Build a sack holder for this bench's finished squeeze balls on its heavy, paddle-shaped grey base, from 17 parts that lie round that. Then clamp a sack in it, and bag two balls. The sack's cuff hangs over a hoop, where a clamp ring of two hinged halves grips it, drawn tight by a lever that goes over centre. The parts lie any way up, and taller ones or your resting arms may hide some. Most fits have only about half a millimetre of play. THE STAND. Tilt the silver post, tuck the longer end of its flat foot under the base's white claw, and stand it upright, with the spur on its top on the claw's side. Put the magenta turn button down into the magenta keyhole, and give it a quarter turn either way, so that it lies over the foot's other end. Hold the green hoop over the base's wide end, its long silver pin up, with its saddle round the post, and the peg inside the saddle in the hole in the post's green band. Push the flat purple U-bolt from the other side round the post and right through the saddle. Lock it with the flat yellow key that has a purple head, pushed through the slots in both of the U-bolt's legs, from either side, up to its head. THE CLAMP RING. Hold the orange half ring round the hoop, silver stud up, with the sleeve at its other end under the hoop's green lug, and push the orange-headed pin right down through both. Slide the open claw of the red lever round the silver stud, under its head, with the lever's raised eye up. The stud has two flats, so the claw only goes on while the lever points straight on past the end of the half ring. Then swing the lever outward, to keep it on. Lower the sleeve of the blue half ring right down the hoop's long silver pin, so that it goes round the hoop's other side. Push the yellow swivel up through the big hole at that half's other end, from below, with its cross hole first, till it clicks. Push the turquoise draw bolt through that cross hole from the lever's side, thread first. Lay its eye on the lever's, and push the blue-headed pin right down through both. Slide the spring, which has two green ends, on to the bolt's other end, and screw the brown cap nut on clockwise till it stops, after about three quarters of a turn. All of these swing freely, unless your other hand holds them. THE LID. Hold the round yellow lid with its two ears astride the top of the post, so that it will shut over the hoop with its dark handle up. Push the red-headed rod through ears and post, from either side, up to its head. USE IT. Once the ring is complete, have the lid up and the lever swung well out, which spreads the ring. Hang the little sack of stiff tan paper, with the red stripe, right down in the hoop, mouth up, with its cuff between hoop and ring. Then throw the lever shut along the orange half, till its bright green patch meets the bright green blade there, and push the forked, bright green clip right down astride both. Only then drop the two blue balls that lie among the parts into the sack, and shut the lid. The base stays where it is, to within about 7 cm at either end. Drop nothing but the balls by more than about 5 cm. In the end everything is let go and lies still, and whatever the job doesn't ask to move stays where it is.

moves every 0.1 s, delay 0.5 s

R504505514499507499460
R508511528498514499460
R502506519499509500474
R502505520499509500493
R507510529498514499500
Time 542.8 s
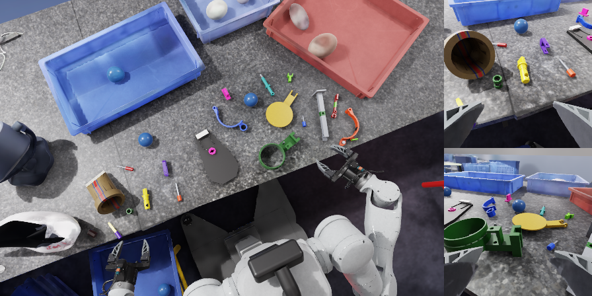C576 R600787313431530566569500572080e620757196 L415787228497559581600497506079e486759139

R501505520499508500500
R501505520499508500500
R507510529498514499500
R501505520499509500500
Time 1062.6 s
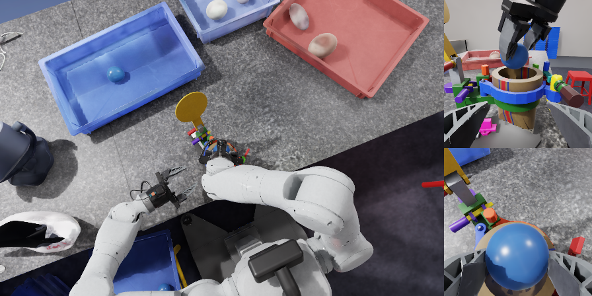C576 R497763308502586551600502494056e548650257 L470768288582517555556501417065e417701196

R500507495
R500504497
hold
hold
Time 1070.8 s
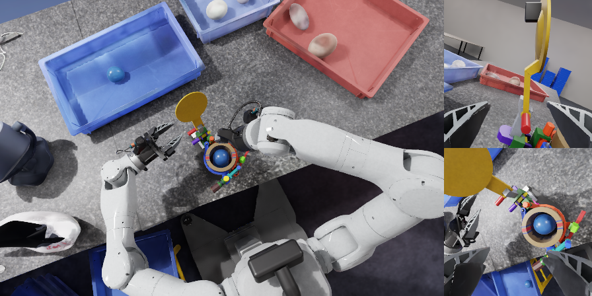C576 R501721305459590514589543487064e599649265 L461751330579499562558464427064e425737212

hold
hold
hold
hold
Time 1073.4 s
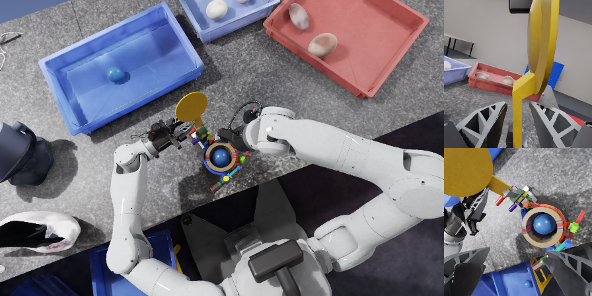C576 R501721305459590514589543487064e599649265 L472749337581500558555466424025e428735221

L500501500500500500491
L500501500500500500491
L500501500500500500491
hold
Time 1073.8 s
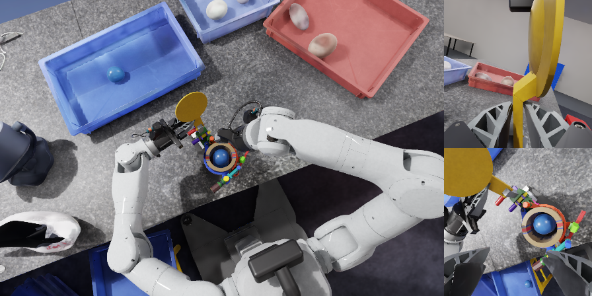C576 R501721305459590514589543487064e599649265 L473749338581500559555466424011e429735222

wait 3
L503499497507500505491
L505498493513500509491
L505498491514500511491
L505499492514500511491
L506500492514500510491
L506500492514500510491
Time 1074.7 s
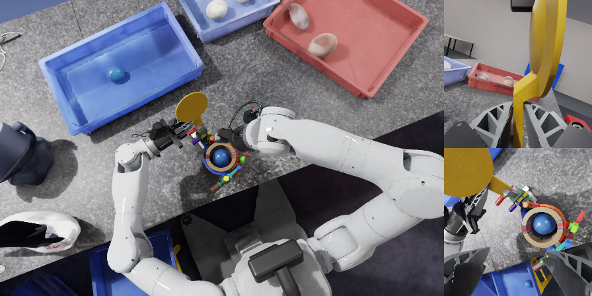C576 R501721305459590514589543487064e599649265 L473749338581500558556471422010e428735221

L506501491514500511491
L506502491514500511491
L505502492514500510491
L505503492514500510491
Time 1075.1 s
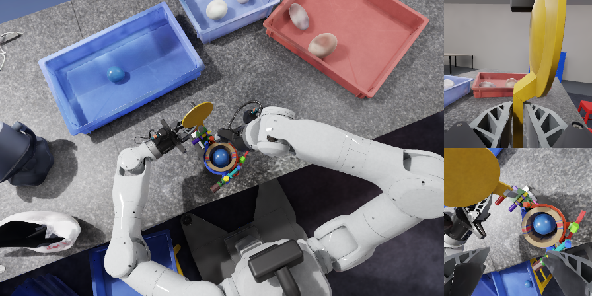C576 R501721305459590514589543487064e599649265 L475748335581500558558495419010e427735218

L505504492515500510491
L505504492515500510491
L505504493514499510491
L505505493514499511491
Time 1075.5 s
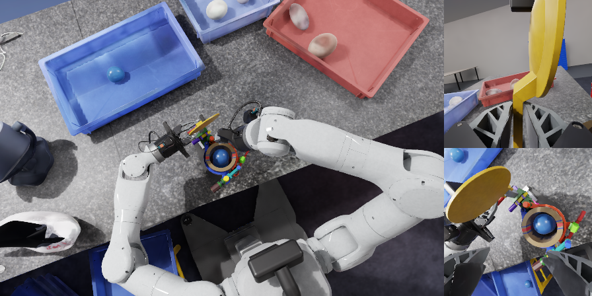C576 R501721305459590514589543487064e599649265 L478749331581500558556525421010e425735214

L504506493514500511491
L504506493514500510491
L503506494514500510491
L503507494514500510491
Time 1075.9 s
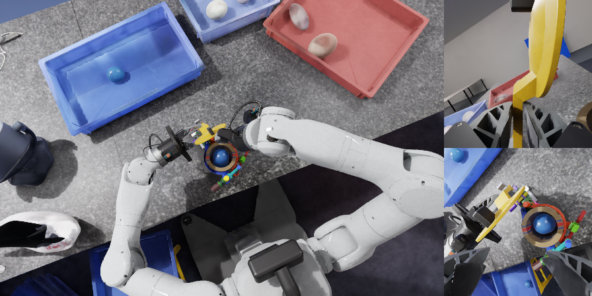C576 R501721305459590514589543487064e599649265 L480750328581500559550551430010e425736211

L503507495514500510491
L503507495513500509491
L501504497508499505491
L500504498507499505491
